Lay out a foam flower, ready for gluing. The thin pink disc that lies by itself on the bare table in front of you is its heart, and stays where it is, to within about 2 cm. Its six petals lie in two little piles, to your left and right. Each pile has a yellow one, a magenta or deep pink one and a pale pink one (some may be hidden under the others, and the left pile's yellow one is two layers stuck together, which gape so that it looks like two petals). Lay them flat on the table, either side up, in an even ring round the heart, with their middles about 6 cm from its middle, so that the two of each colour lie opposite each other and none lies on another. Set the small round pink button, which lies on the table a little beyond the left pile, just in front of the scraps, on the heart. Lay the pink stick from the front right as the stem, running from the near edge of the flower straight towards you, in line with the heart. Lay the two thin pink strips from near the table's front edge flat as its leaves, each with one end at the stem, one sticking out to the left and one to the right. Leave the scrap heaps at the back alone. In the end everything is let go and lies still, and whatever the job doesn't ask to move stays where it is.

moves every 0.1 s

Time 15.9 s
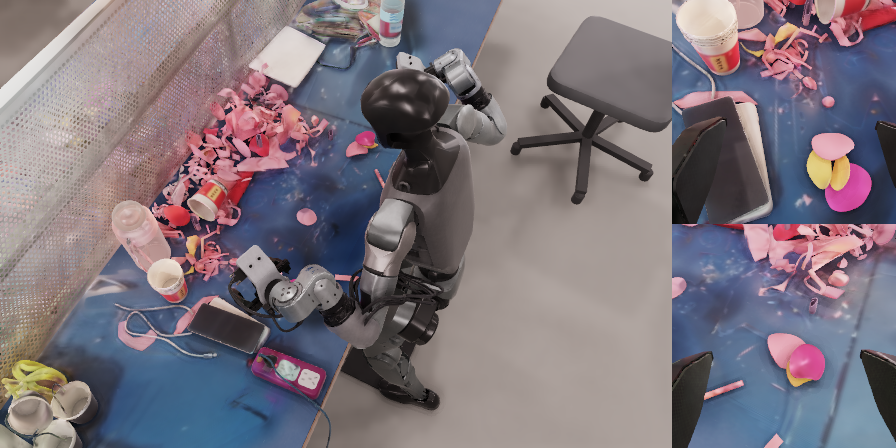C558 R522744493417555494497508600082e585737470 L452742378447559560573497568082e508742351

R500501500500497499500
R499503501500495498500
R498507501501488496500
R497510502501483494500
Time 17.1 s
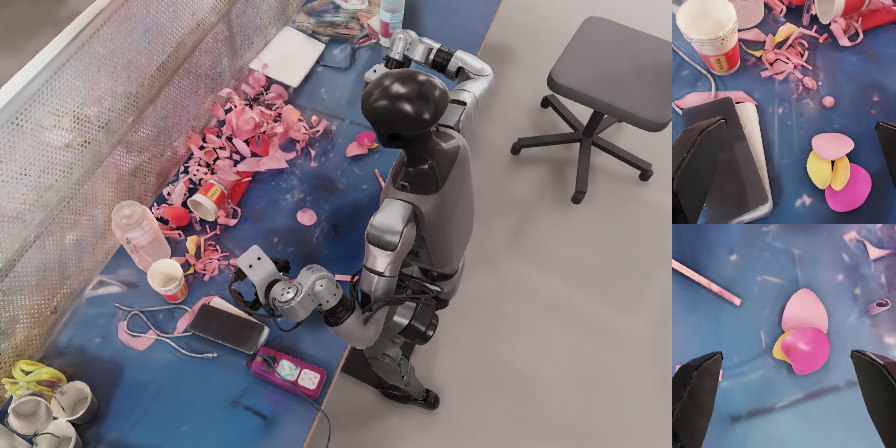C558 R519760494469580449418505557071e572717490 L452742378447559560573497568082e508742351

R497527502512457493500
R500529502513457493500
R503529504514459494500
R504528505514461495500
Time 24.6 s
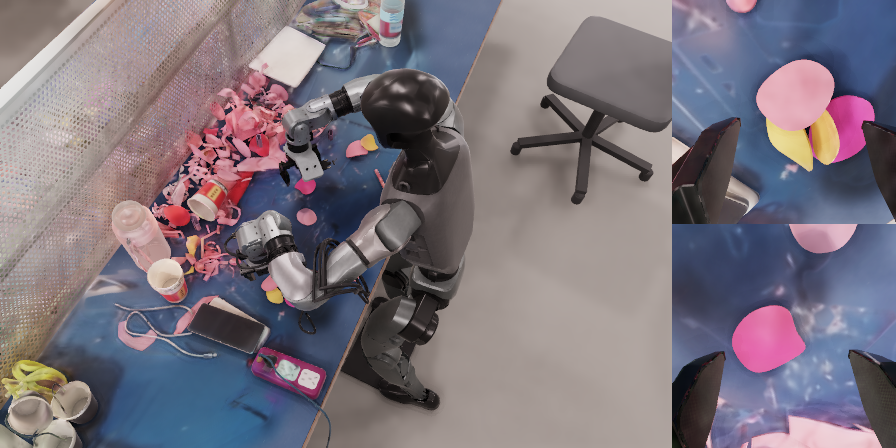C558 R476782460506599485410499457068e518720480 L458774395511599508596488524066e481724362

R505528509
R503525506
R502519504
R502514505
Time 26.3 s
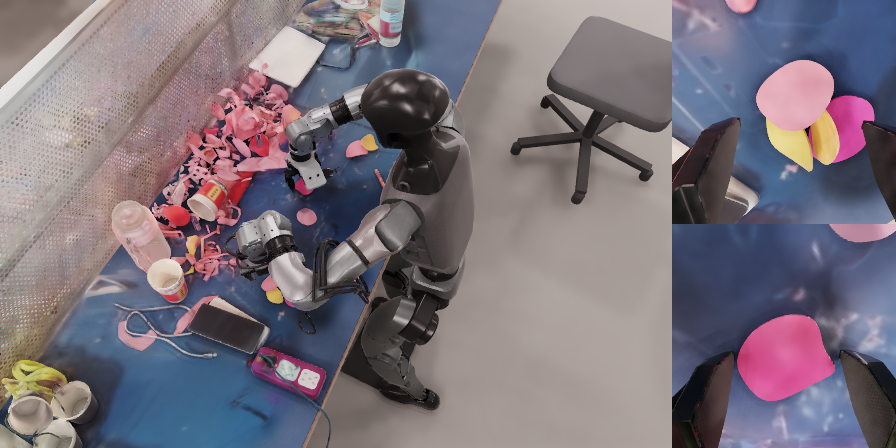C558 R477790462506599487410500456056e518723478 L458774395511599508596488524066e481724362

R501502500500500500486
R500502500500501501491
R500502500500501500491
R500502500500500500491
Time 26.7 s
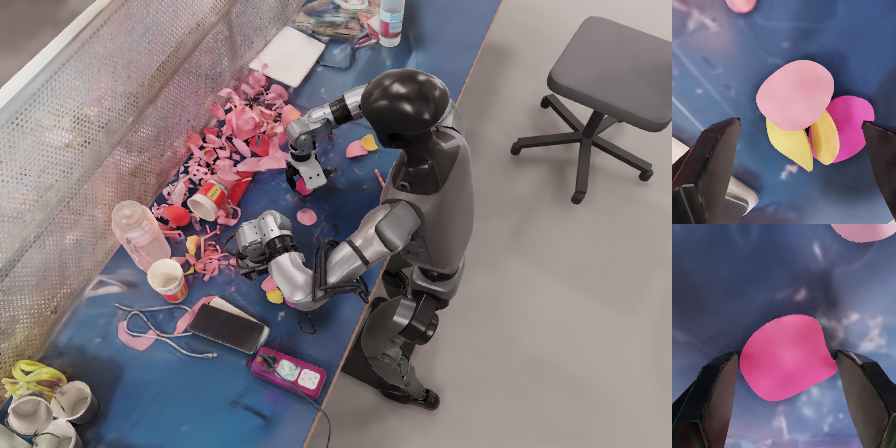C558 R477790462506599487410500456053e519723478 L458774395511599508596488524066e481724362

hold
hold
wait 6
R500495499
R500489499
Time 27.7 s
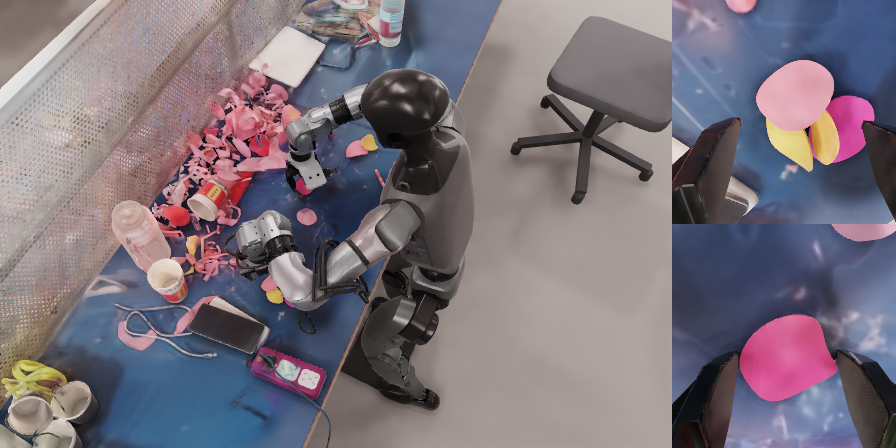C558 R477790462506599487410500456053e519723478 L458774395511599508596488524066e481724362

R501478499
R499467498
R493466490500493501490
R489471483502487500490
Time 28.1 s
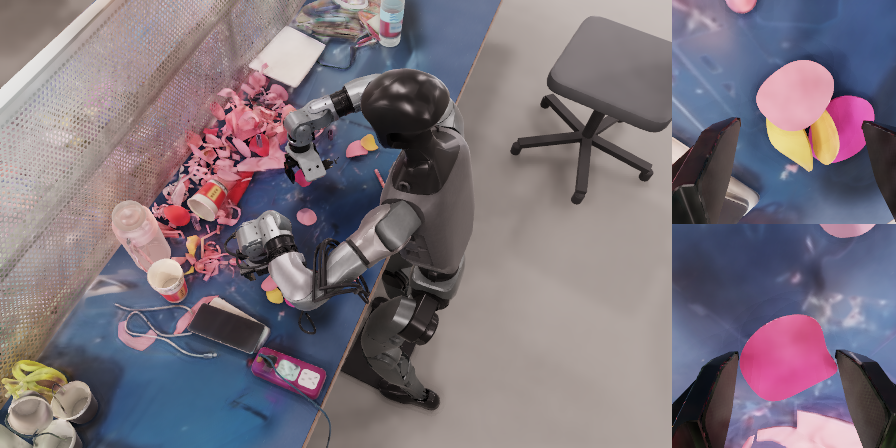C558 R476781461506599490412501452053e518719479 L458774395511599508596488524066e481724362

R486482477504480499490
R485491477506478499490
R488497483507481500490
R490498492507485501490e486489480
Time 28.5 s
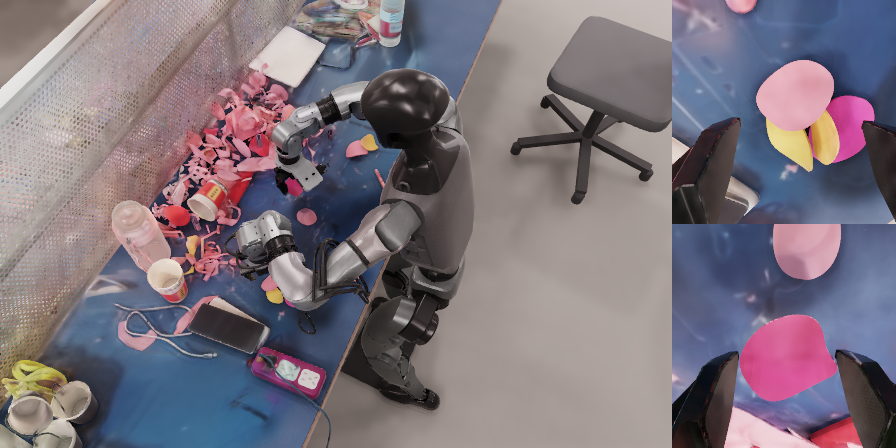C558 R472778453508600498427504432053e511717472 L458774395511599508596488524066e481724362

R494498498504492500490e492491489
R498499499501497499490
hold
R500498499
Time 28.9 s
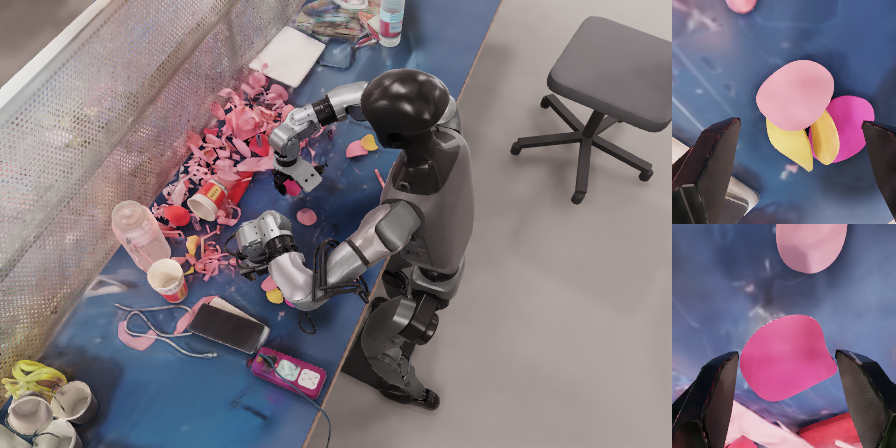C558 R471778453508600501431507428053e510715469 L458774395511599508596488524066e481724362

R500498499
R499498498
R499498499
R499498500
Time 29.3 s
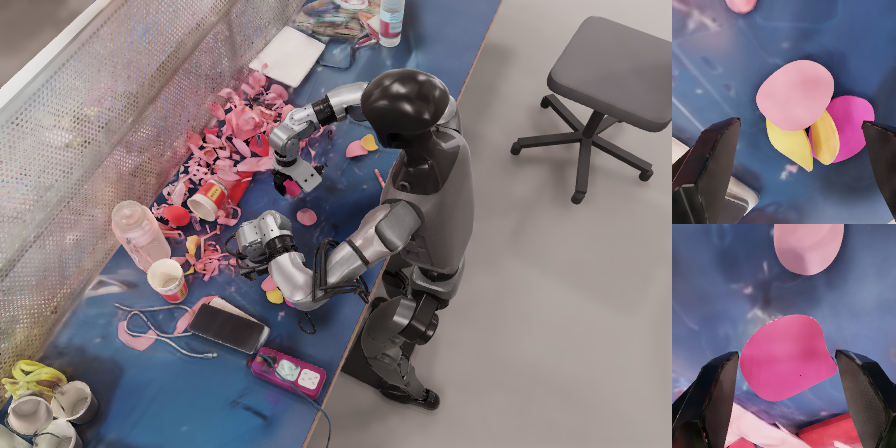C558 R471778453509600500431506428053e510715469 L458774395511599508596488524066e481724362

hold
hold
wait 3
R499505500 L500500501504495502500
R499509499500500501490 L499500503508489504500
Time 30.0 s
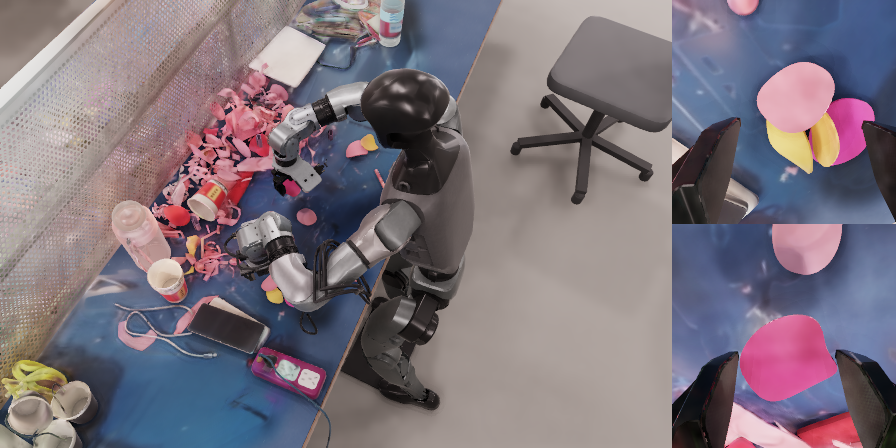C558 R470778453508600500430506428053e509715469 L459774395509599511596488526066e483725361

R499517500 L498500505514481508500
R501522501 L494498508518476512500
R501523503 L495505508517478512500
R501522503 L497511510515482510500
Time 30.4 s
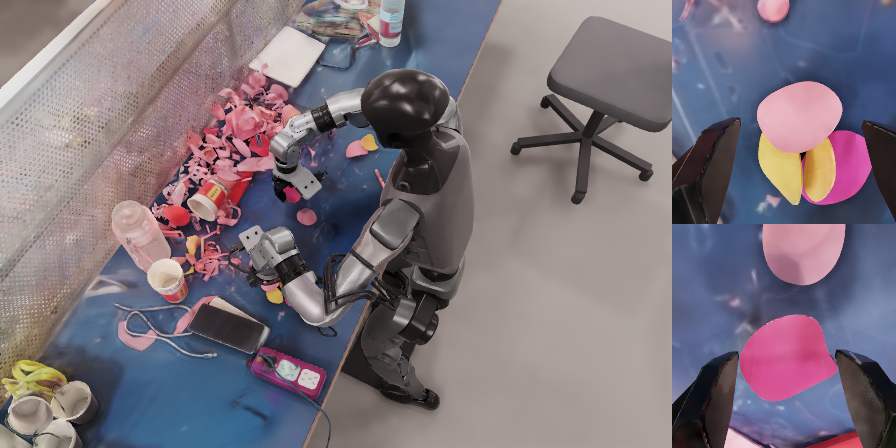C558 R470784452507600499430504429053e509718467 L458778396493596528587492549066e489732357

R500518503 L496516506508490507500
R501515503 L495516502503496505500e509504494
R501510504 L496514499e503495494
R502508503 L503514500
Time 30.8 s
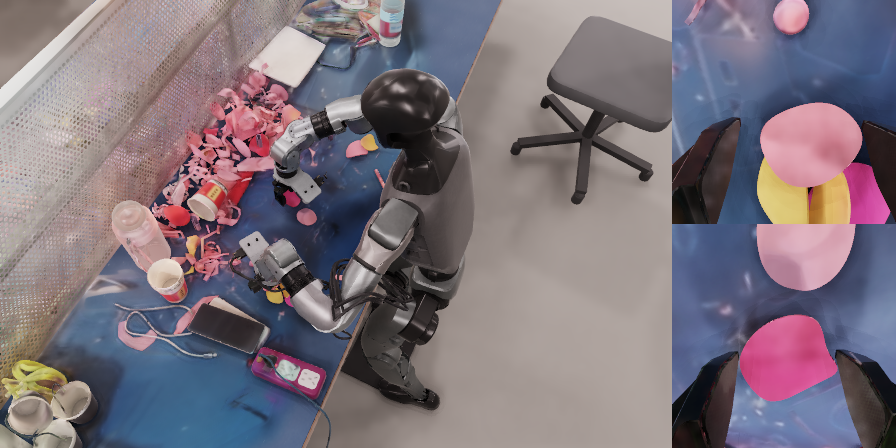C558 R470788452507600499430504429053e509720464 L456783397485594532584495554066e493736356

R502506502 L504508501
R503505501 L503505499
R503504501501499499514 L504504498500500498475
R503504501501499499510 L504503498500500498475
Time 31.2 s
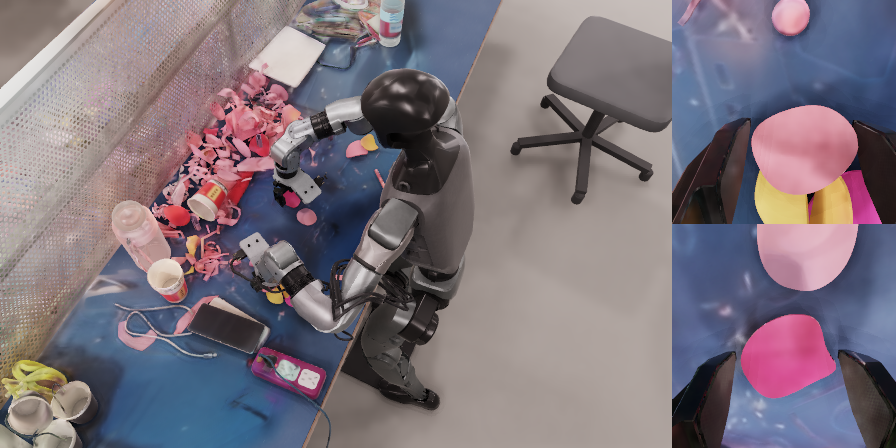C558 R470788452507600499430504429059e509720464 L456784397485593532584495554049e493736356

R502504502501500499505 L504502498500500499487
R502503501 L504502497
R502502502 L503502498
R502502501 L503502499
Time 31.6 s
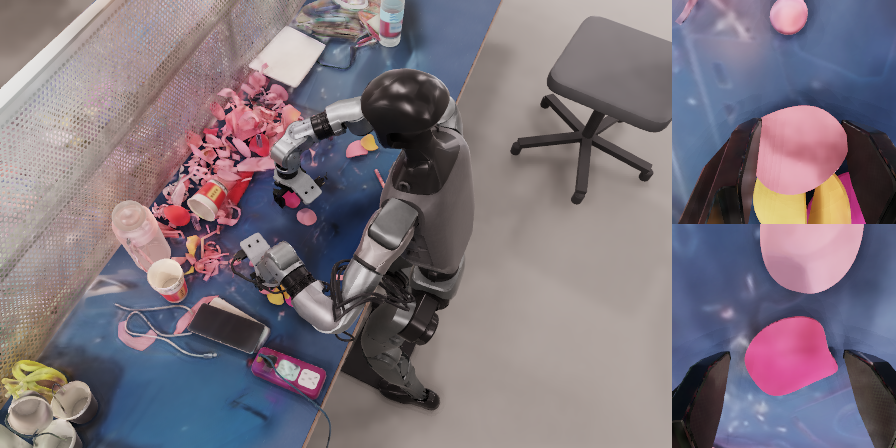C558 R470789452508600499430505429063e509721464 L456784397485593533584494554043e494736355

L503502499
L502502499e499496498
L502501499e499496498
L502502500
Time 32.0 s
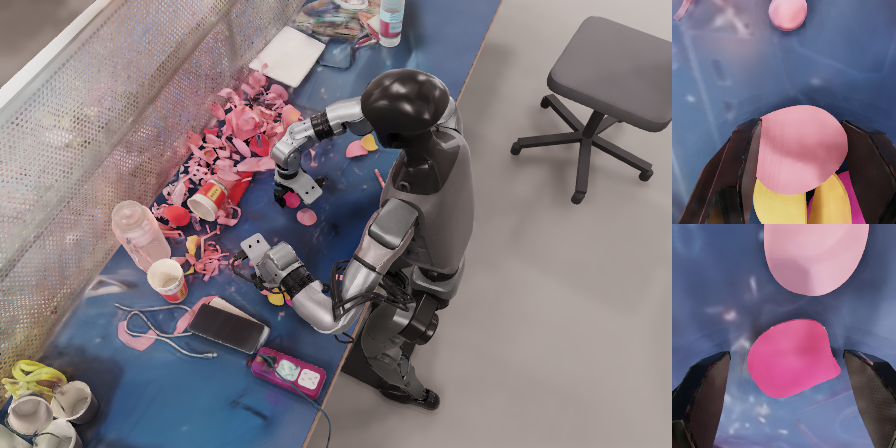C558 R470789453508600500430505428063e509721464 L457784397486594532584495553043e493735355

hold
R500492500 L501497500500500499527
R500484500 L500493500500500500527
R501473500500501500500 L499485499499500500516
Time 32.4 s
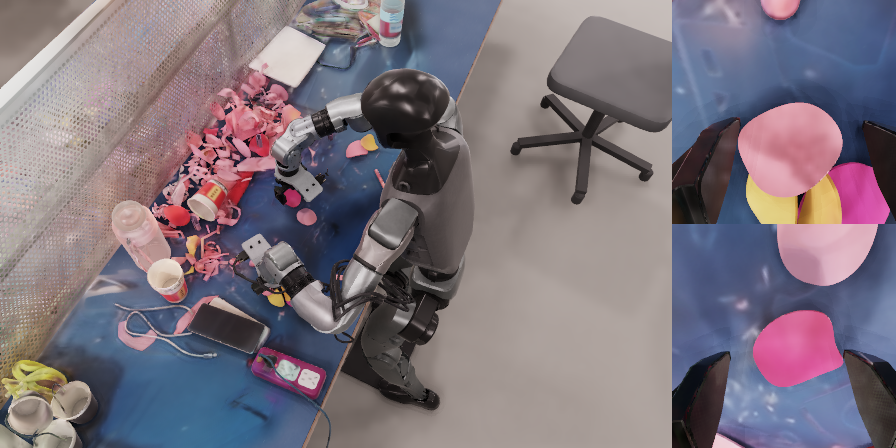C558 R471787454508600502430507429063e510719467 L458784397488594531584492554068e493735355

R502466497498503501500 L496476501
R512472505497511500500 L496472502
R521481512496519500500 L496472502e493483496
R532490522495529500500 L496476502e493481495
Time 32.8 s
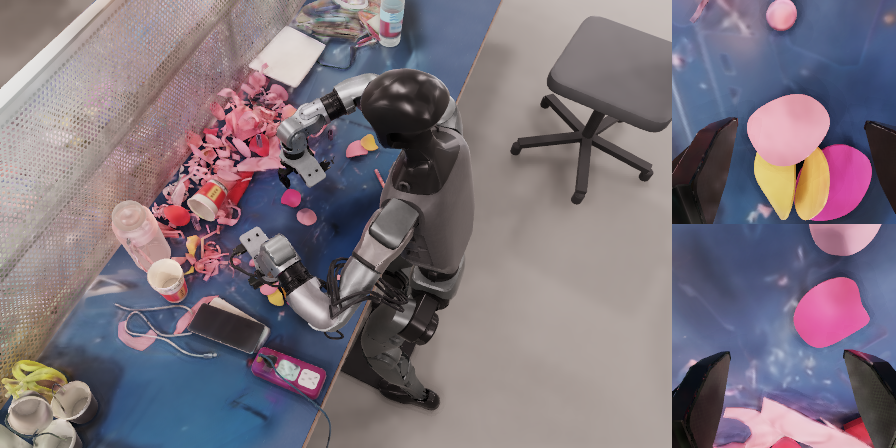C558 R476779461508600500419507442063e516715478 L458776396488595530584494553069e491732355

R539495527495535500500 L498481503
R544496533495541500506 L499490505
R546495535494544501506e549489531 L496493503
R545495537494545502505e552486524 L495494502501499503500
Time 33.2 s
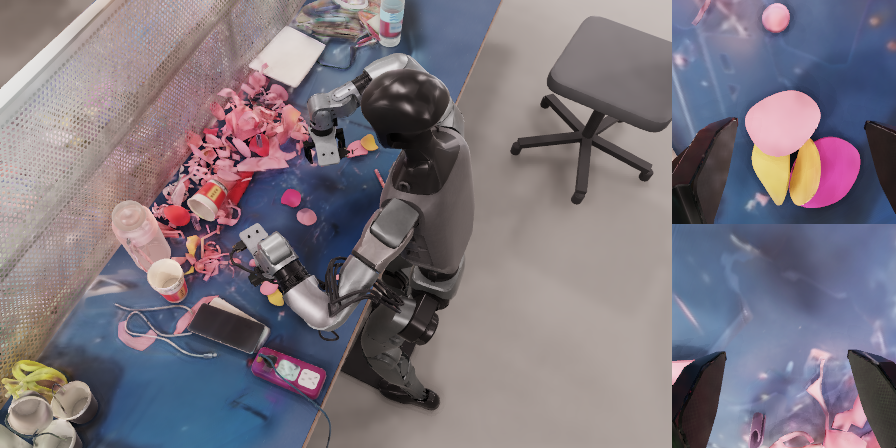C558 R493778476507599493401507491068e533713491 L458774396489594531584493553069e490729354

R545496536494544502500 L495494502501499503500e499485495
R540498531495539502500 L495494503502500502500e498482494
R533496529496535503500 L496496505503500502500
R522497520497525503500 L498498506
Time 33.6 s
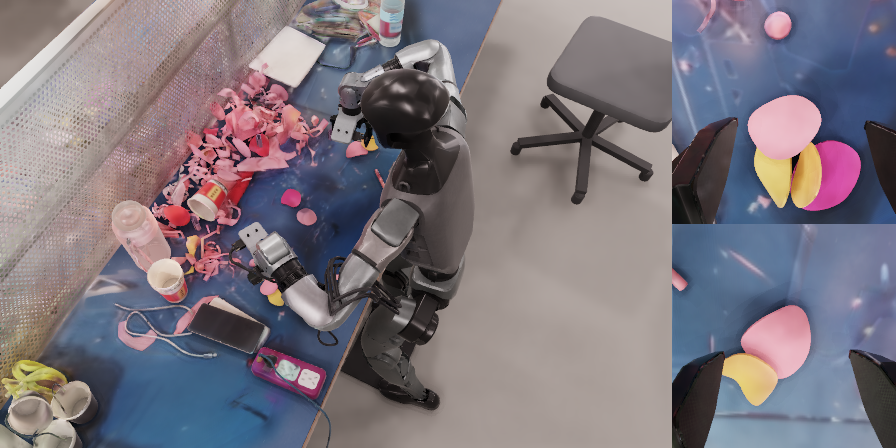C558 R508778489502599488408507538069e548709495 L458773397487594532585493553069e490726353

R514497514497518503500 L497497500
R504497506498509503500 L498498499e499487496
R501498502499504502500 Le499487497
R498498500
